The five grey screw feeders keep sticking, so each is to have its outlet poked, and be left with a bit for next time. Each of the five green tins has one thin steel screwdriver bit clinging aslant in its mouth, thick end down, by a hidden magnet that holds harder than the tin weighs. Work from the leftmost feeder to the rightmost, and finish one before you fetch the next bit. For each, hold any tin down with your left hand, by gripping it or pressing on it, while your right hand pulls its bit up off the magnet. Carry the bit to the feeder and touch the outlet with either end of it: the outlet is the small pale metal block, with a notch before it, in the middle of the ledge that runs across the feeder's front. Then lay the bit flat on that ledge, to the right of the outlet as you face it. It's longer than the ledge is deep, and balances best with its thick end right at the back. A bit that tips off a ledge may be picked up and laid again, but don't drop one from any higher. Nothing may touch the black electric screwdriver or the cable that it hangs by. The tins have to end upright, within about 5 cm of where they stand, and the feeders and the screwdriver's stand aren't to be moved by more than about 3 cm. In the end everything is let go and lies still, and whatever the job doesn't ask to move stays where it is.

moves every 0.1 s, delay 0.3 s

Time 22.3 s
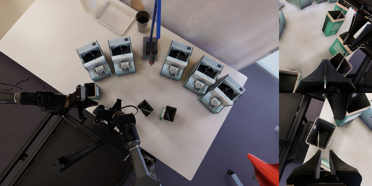C580 R462706259457589514527498596014 L446705272576565497518475405000

R503501492497499500500 L500506499
R503501494 L499506499
R502501495 L499507500
R502501496 L499506500
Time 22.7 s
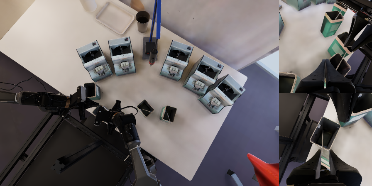C580 R462706257456589510523500597014 L447705271577564496516475405000

R502501496 L499507500
R502501496 L499505500
R502501497 L499503500
hold
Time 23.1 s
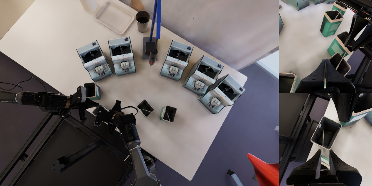C580 R462706257456589510523501597014 L447706270577564496516475405000

hold
hold
hold
R497505500 L503508499500501501500
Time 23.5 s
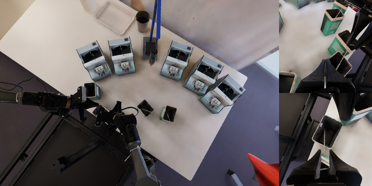C580 R462706256456590509523502597014 L447707270576565496516475405000

R494511501 L505516499
R491516502 L506519499
R488520504 L506518499500500501500
R489519505 L505514500
R491516506 L504512500
R493512505 L502510500
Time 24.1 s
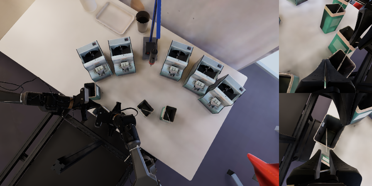C580 R461709255456590507523503597014 L448712270575566495515476404000

R494509505 L501509500
R496507504 L498510499
R497505504 L496511499
R498504503 L495511499499500504500
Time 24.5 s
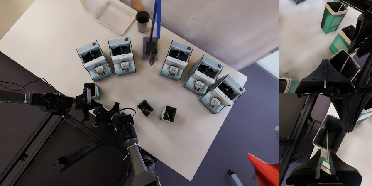C580 R459713255456590508523503597014 L450715270576565495515475404000

R498504503 L494511500500500504500
R498504503 L494511500500500505500
R498503502 L494511500500501505500
R499502502501500500486 L494511500500501505500
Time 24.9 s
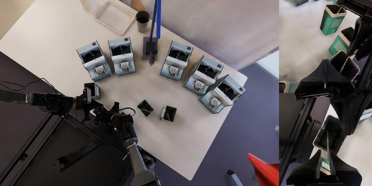C580 R459714255456590508523502597014 L451715270577563495515475404000

R499501501501500500486 L494511500500501505500
R502497499 L494510500499500505500
R503493498 L494510500499500505500
R507484497500500498500 L494510501499500504500
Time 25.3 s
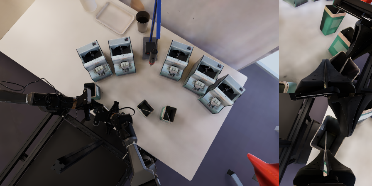C580 R458714257456589509523501597002 L451715270578563495514475404000

R510475497 L494510501500500504500
R514465494502502498499 L494510501500500505500
R518461492503504498499 L495506501500500503500
R520465500505510499499 L496500501
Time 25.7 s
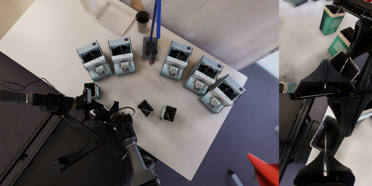C580 R458713257457590509523501597002 L451715270577563495514475404000

R521470507507515499500 L496494500
R521478517508519500499 L496485500499500501500
R522483525510521500500 L498477501499500499500
R521488534512523501499 L503471501501502497500
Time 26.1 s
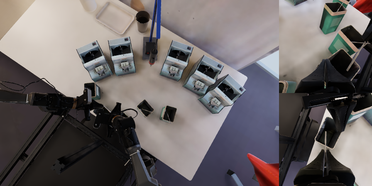C580 R463703255459590514528498596002 L450716269576564494514475404000

R520493538513523502500 L508466500503504495500
R519499542513524503499 L512463499504507494500
R519502544513523503500 L514461499504508494500
R518506545512523505500 L516461498505510494500
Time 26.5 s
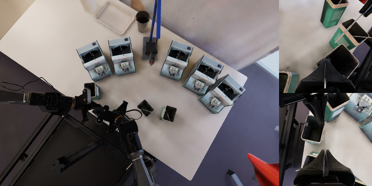C580 R469699262464588530548490587002 L447715269570571493514477404000

R517510546512522506500 L517464497505511495500
R513506533509516504500 L515469499504508494500
R512507533509516505499 L516472499503509495500
R514509536509517507500 L518472499502510495500
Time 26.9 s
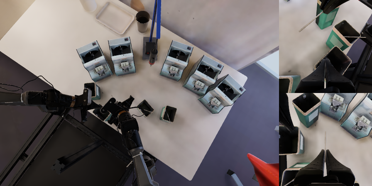C580 R473702275470582549568483571002 L448709268567573488504480402000

R511506529507514506499 L517474500502508494500
R512507530508514508500 L518473500502510494500
R513509533509516510499 L519474500502511494500
R511506527508512507500 L517475501502509493500
